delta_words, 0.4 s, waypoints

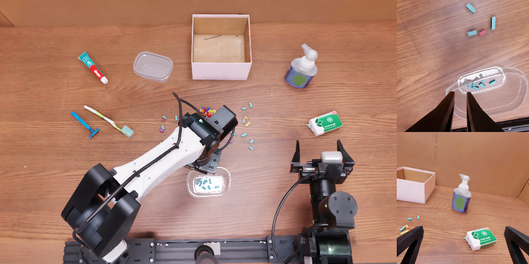R 296 731 224, 7 10 99, 98 -21 -5, 91. L -1 822 199, -1 100 -2, 95 0 -31, 14. Camera 909, 0 94 34, 100 0 0

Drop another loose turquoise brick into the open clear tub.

R right 0 tipaway 0 L left 57 down 26 away 148 tipaway 1 ccw 21 tipright 1 open 1
